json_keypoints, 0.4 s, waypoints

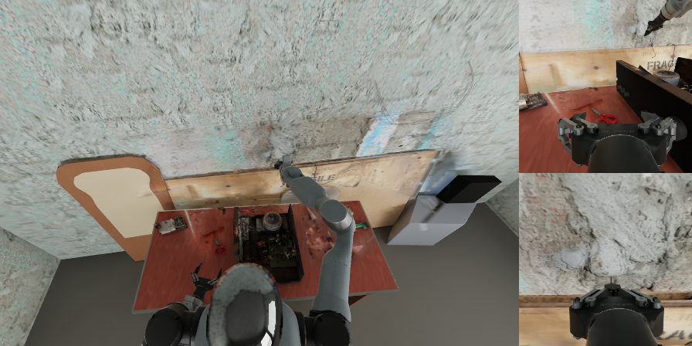R 886 -110 259, 83 15 -53, 18 -98 0, 1. L 289 214 124, 94 -15 -31, -16 -99 1, 102. Camera -71 -22 1244, 66 2 -75, 5 -100 1
{"right": {"points": [786.2, -128.1, 322.2, 884.4, -99.4, 258.6, 888.2, -120.0, 258.7]}, "left": {"points": [176.1, 231.9, 161.5, 279.0, 153.4, 124.7, 298.1, 273.7, 123.0]}}

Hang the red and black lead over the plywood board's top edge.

{"right": {"points": [785.4, -126.8, 293.3, 883.5, -98.5, 229.6, 887.1, -118.2, 229.6]}}
